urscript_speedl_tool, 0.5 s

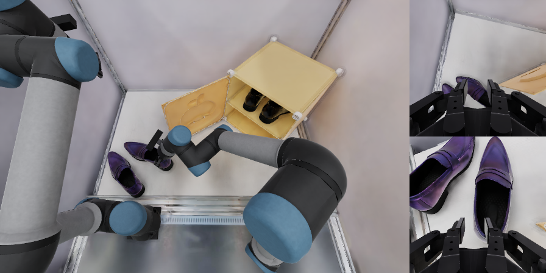R -231 815 348, -48 88 7, 35 12 93, 30. L -385 434 493, 4 95 32, 98 -9 16, 30. Camera 960, -2 87 50, 100 2 0

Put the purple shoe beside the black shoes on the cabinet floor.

speedl(in_tool([0.004, 0.000, 0.075, -0.01, 0.00, 0.01]), a=5) # right
rq_move(165) # right
speedl(in_tool([0.000, 0.000, 0.000, 0.00, 0.00, 0.00]), a=5) # left
rq_move(165) # left
